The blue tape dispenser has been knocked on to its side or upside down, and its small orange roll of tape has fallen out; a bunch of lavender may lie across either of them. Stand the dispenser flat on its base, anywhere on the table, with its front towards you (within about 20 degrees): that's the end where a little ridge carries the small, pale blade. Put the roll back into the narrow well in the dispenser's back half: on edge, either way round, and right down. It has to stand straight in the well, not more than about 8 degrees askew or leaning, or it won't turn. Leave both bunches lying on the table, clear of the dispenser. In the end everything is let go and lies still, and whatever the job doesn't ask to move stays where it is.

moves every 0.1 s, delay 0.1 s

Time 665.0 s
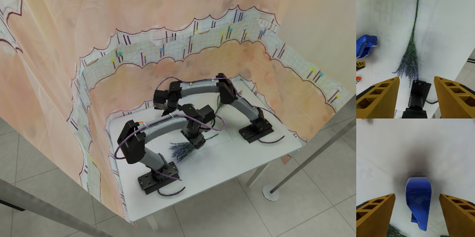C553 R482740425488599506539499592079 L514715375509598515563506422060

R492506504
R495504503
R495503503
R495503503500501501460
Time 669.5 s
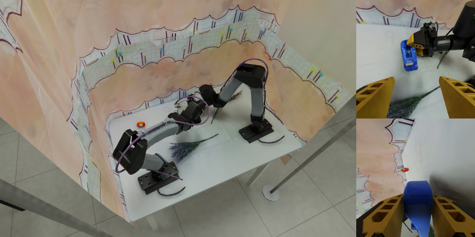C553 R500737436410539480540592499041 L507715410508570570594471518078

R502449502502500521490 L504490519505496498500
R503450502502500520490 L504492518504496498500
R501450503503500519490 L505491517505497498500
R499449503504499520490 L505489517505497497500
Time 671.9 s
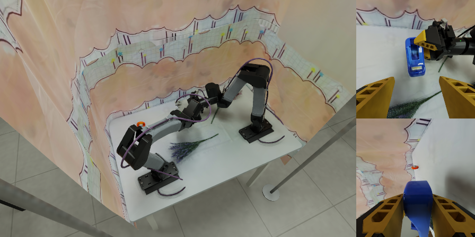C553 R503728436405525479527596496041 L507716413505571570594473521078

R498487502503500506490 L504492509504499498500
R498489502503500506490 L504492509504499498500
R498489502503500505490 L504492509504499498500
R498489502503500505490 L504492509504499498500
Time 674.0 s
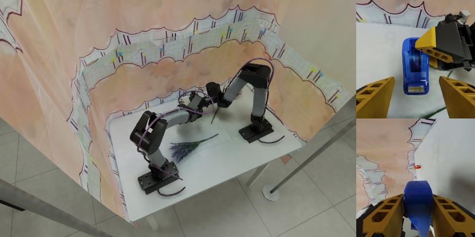C553 R503727436405524479525597496041 L508724423495576565593479531078

R499498501 L498510506497497502500
R499498501 L499507504498498501500
R499498501 L498506504498498501500
R499498501 L498506505498498501500
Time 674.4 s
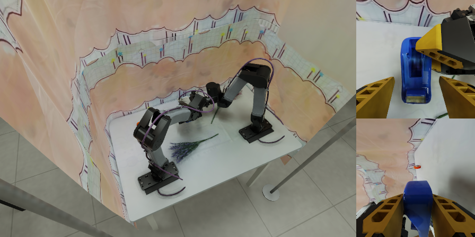C553 R503727436405524479525597497041 L508726425493577563592482533078

L499507505497498501500
L499507504497498501500
L499506502498499501500
L499505500
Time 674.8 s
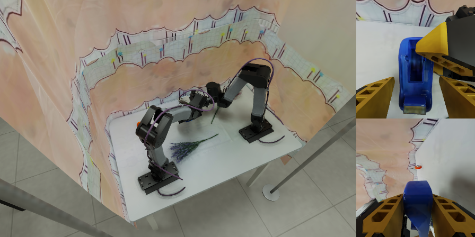C553 R503726436405522479524597497041 L508728427491578562592483535078

L499504499
L498504499
L498504499
L498504499
L499504498
L499504498
L499504498
L499504498
L499504498
L499504498
L499503498
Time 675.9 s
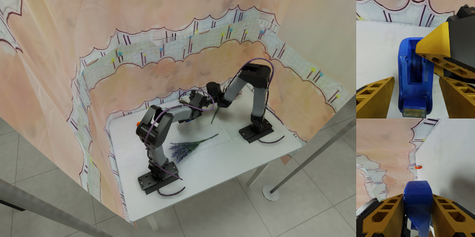C553 R502726436405522479523597497041 L508728427491578562592483535078

L499502498
L499502498
L499502498
L499502498
L499502498
L499502499
L499502498
L499501499
L499501499
hold
L499501499
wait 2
L499501498499500501460
L499501498499500501460
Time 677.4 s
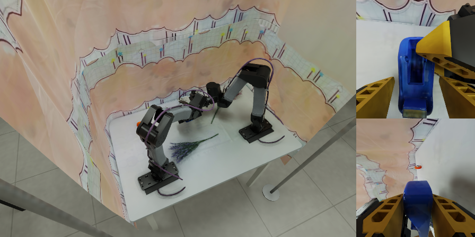C553 R503726436405523479524597497041 L508728427491578561592483536069

L499501499499500501478
L500501499499500500484
L500500499499500500484
L500500499499500500484
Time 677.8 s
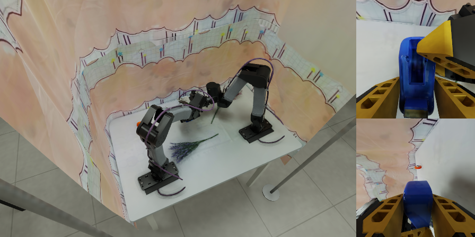C553 R503726436405523479524597497041 L507728427490579561592484536053

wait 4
R500500500500500500525
R500500500500500500525
R510499502500500500518
R520498504 L502496502
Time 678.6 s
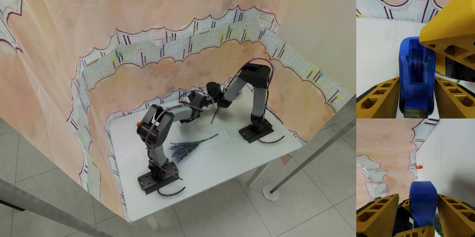C553 R502725437405521479522597497065 L507730426489580559592486536053

R532494509500502499500 L500501504504497501490
R540488510501502500500 L498507505505495503490
R534488507501501500500 L497509505506495504490
R531490509502503500500 L494513506508492506490
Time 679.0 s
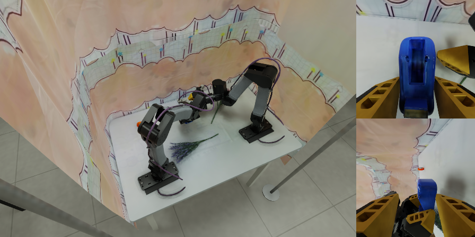C553 R510721442403518483518598497065 L506732426487581558591488539053

R530492511502505500500 L492517505511491508490
R529494513502507499500 L491519503511491509490
R529490515504509501500 L491521502509492509490
R530489516505510501500 L492519503509493508490
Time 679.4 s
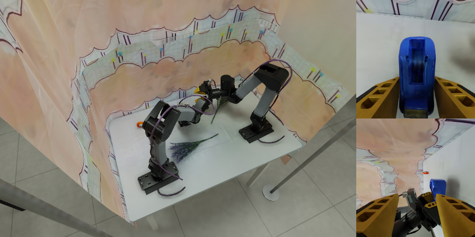C553 R518713448401512491512599500065 L504738426477578559589493544053

R529492514504509500500 L494516504508494507490
R528492513504509500500 L495516502506496507490
R527496511503509500500 L495516501504498506490
R524502508501508498500 L496514501503499505490
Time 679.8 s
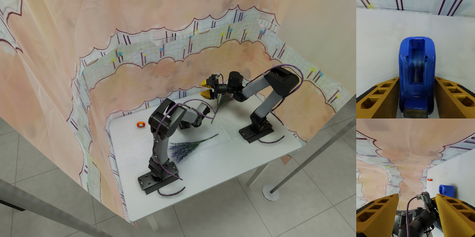C553 R526705455400504503504600507065 L503745427470575559588497548053

R519505505501506498500 L496513501503499505490
R513508501500504497500 L496510500503499505490
R510511499499502496500 L496510498502500504490
R507512498498501496500 L497510496500500503490
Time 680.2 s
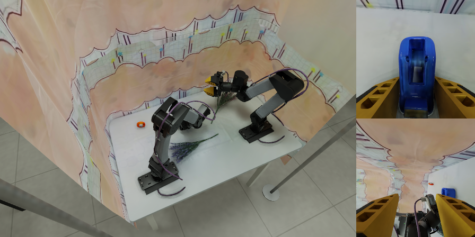C553 R531702458400501510502600510065 L503747428467573560587499549053

R505512498498501496500 L497510496500500503490
R504513497498501495500 L497510496500500503490
R504513496498501495500 L497510496500500503490
R504513496498501495500 L497507496499500503526
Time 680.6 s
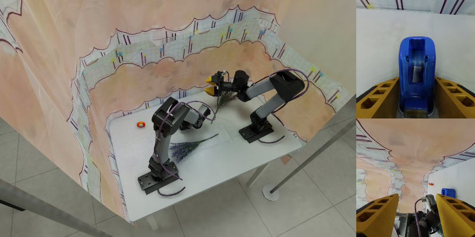C553 R531701458400501510502599510065 L503747428467573560587499549053

R504514497498501495500 L498504496499500502526
R504515497497501495500 L501494491499500502518
R504515497497501495500 L504484486
R504515497497501495500 L504471481499499501500
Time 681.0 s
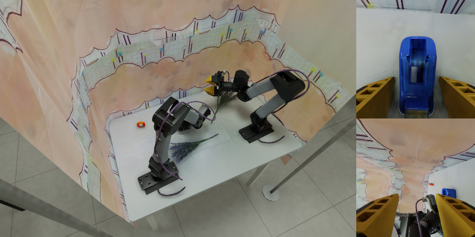C553 R532701458400500510501599510065 L503748428466573559587500550078

R504515497497501495500 L503459477500498500500
R504515497497501495500 L500460479
R503513498498501496500 L483469488497492498496
R502509499498501497500 L467479495494486496495
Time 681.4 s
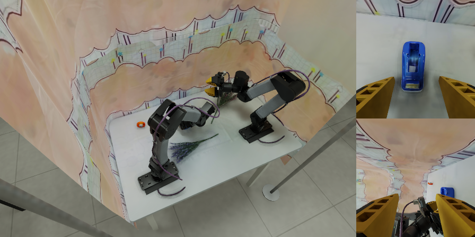C553 R532703457401502510503600509065 L507737425469573560586495551077

R501506500 L456484500492482493493
R501504501 L453485502492481490495
R501503501 L470490497494488492500
R500503501 L473491495495489490495
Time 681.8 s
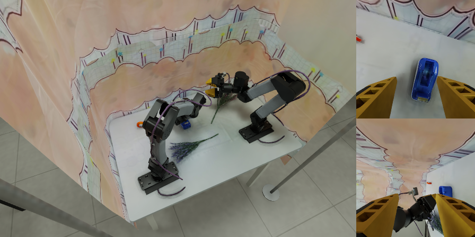C553 R532704457401504510505600508065 L494732428463578550574491567070

R500503501 L471491495495488489495
R500503501 L478491495496491490500
R501503501 L473488496497489489495
R500503501 L472488493497488488495
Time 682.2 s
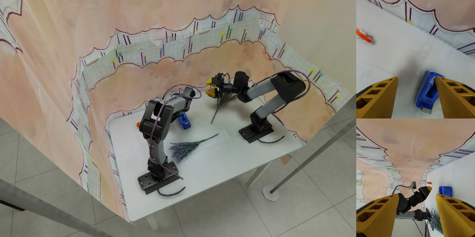C553 R532704457401504510505600508065 L484729429464583543562487577064

R500502501 L466488493496485486493
R500502500 L461489493496483485495
R500502500 L463492491496483484493
L466495489495484484495
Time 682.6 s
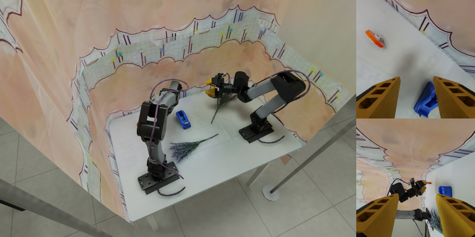C553 R532704457401504510505600508065 L470726430468588535544481588056

L468497488494484484493
L469498488494484484500
L471502486494484483494
L472507483493484483500
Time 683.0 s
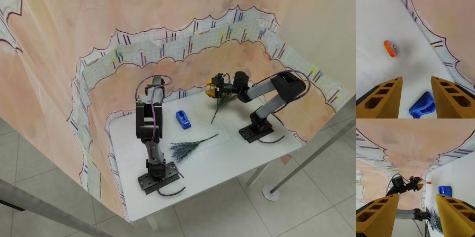C553 R532704457401505510505600508065 L456724429474592528521477595047

L476510481492485483494
L482509482493487484495
L488507484494490485500
L494507485495492487500
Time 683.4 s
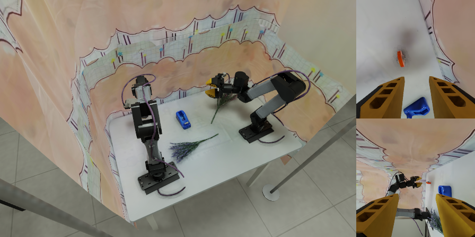C553 R532705457401505510506600508065 L444724426482596521500478598041

L497508487495494488500
L499509488495495490500
L501508490496496491500
L503509491495497492500
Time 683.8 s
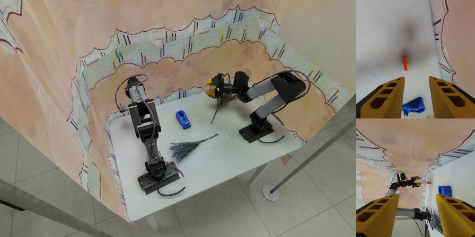C553 R533705457401505510506600508065 L439725423488597519489480597041

L504510492495498493500
L504512492494499493500
L505512492494499493500
L506511492495500494500
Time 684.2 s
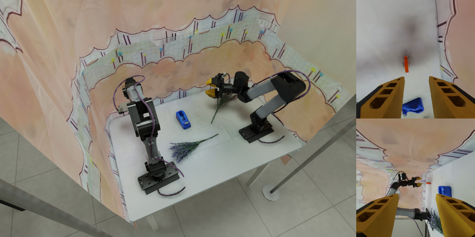C553 R533705457401505510506600508065 L438727423491598517486482597041

L508509493496501495500
L508507493496501496500
L508507493496501496500
L508507493496501496500
L508506493496501496500
L508506493496501496500
L508506493496501496500
L508506493496501496500
L508506493496501496500
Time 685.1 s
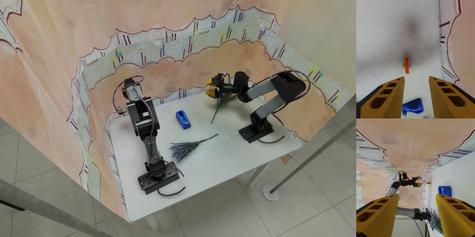C553 R533705457401505510506600508065 L438728422492598515485484597041

L507505494497501497500
L505504496498501498500
L504503497
L503503497
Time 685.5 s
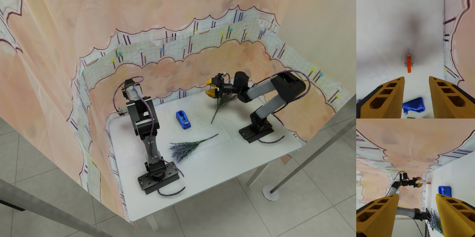C553 R533705457401505510506600508065 L439729422494599513485486598040

L503503497
L503503497
L503503497
L503503497
L503503497
L502503497
L502503497
L501503497
L501503497
L501503497
L502503497
L502503497
L502508492497501499500
L503514487495502498500
L503519488493502498500
L502520492493502498500
L501518496494502498500
L500513496496502499500
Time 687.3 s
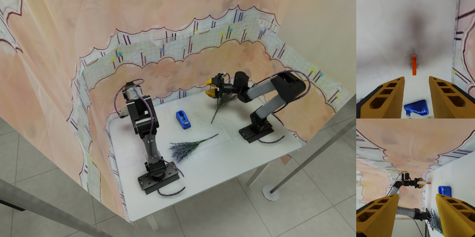C553 R533705457401505510506600508065 L440733419497600508484492598040

L500510498497502499500
L500510498497502499500
L500512499496502499500
L499509499497502499500
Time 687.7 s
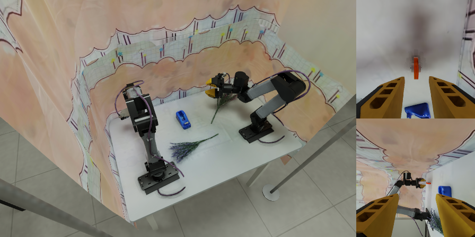C553 R533705457401505510506600508065 L440737418498600504484496599040

L499507500498502500500
L499505501499502500500
L499504501
L498504502
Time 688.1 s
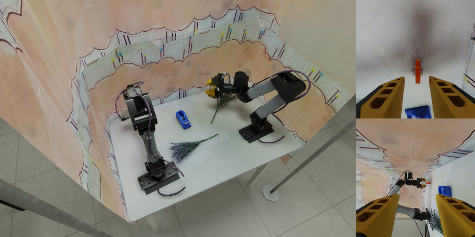C553 R533705457401505510506600508065 L441739418500600501484499599040

L498502502
L498502502
L498501502
L498501502
L498501502
L498501502
L498501502
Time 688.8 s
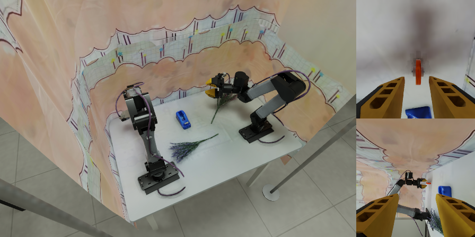C553 R533705457401505510506600508065 L441739418500600500485500599040

L498501502
L498501502
L499500502
hold
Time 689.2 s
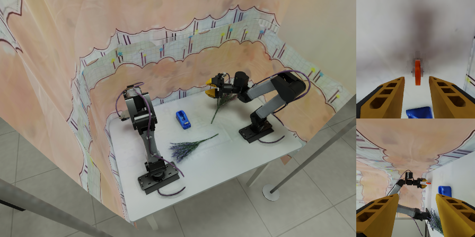C553 R533705457401505510506600508065 L441740418500600500486500599040

hold
hold
L499500501500500500460
L499500501500500500460
L499500501500500500485
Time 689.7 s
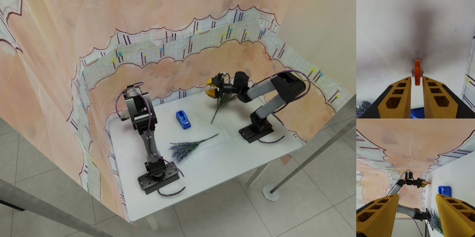C553 R533705457401505510506600508065 L441740418500600501486499599012

L499500501500500500493
L499500501500500500493
L499500501500500500493
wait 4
L499489500
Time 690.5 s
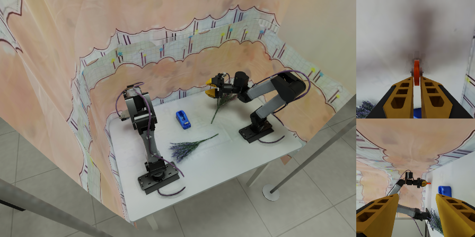C553 R533705457401505510506600508065 L440740418500600500487500599008

L500479500
L507467504500505501493
L516459505500510500493
L528466507501517501493
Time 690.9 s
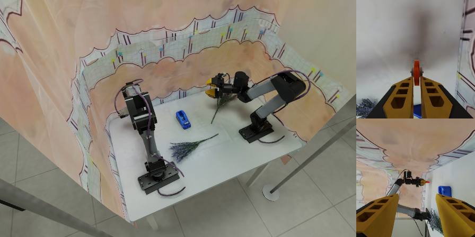C553 R533705457401505510506600508065 L439736421499600502487498599008

L538476507501523501493
L542483506501525501493
L541483508503526502493
L539482511505525502493
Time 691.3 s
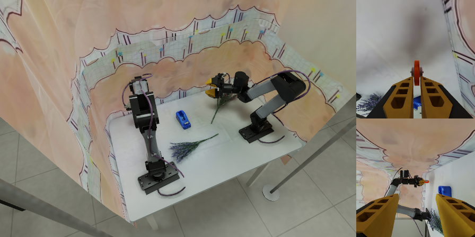C553 R533705457401505510506600508065 L450731426499600503510497599008

L539481511506526502493
L540481512507526502493
L541480512508526502493
L542480511509526502493
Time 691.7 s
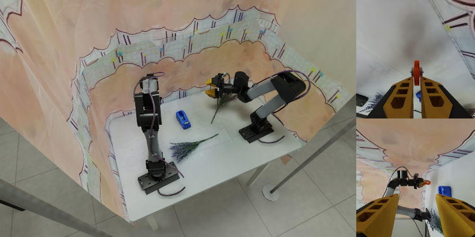C553 R533705457401505510506600508065 L463730430499600505536495593008

L542480512510526501493
L542479512511526501493
L543478512512526501493
L545477510512526500493
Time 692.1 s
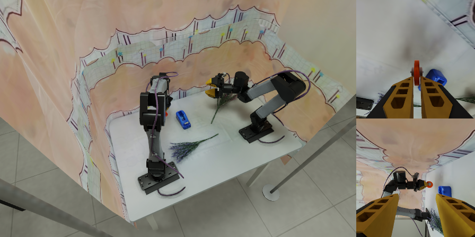C553 R533705457401505510506600508065 L476729432500600508559493580008

L546476509512526500493
L544476507512524500493
L539476506512521499493
L533477505511518499493
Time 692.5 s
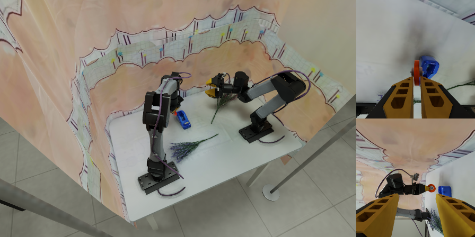C553 R533705457401505510506600508065 L490728432502599511578491562008

L521478505510512498493
L517483505508509499493
L515487504505508499493
L516490502504508499493
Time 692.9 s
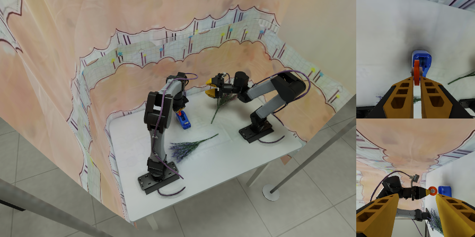C553 R533705457401505510506600508065 L495727432504599513585490551008

L515492502503507499493
L511498500501505500493
L508501500499503500493
L506503499498502500493
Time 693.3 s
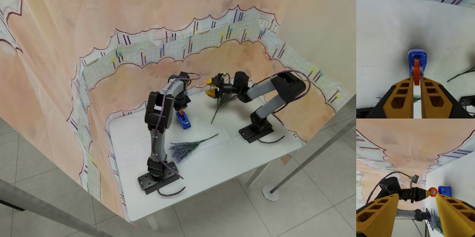C553 R533705457401505510506600508065 L498727433504599514588490547008

L506501499
L505499499499502500493
L505498498
L505497498
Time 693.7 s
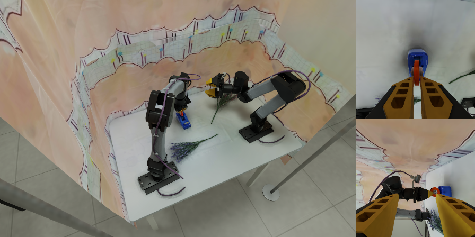C553 R533705457401505510506600508065 L498729433503599511588492547008

L505496497
L505496497
L505496497
L505496497
L505496497
L505496497
L504496498
L503496498
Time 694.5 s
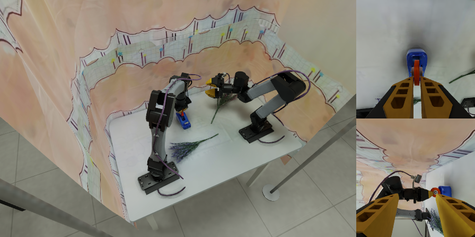C553 R533705457401505510506600508065 L499729433504599511589492546008

L501496499
L501496499
L500496499
L500496499
L501496499
L501496499
L500496499
L500496499
L500496499
L500496499
L500496499
L500496499
L500496500
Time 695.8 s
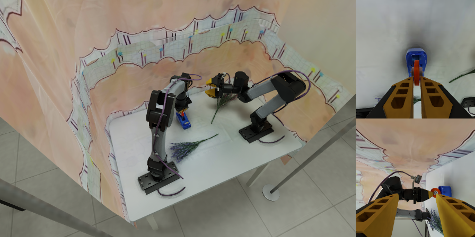C553 R533705457401505510506600508065 L499729433503599511589492545008

L500497500
L500497500
L500497500
L500497500
L501497502
L501496504502501500493
L501500504501508501493
L500505502500515502493
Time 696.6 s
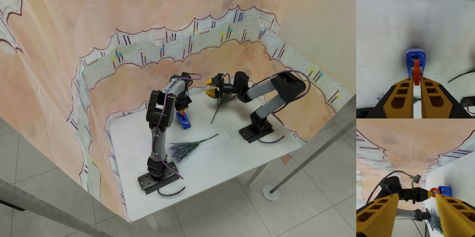C553 R533705457401505510506600508065 L500728433504599512589492545008

L500506501499515502493
L500509501498518503493
L500512501498520503493
L499511501498518503493
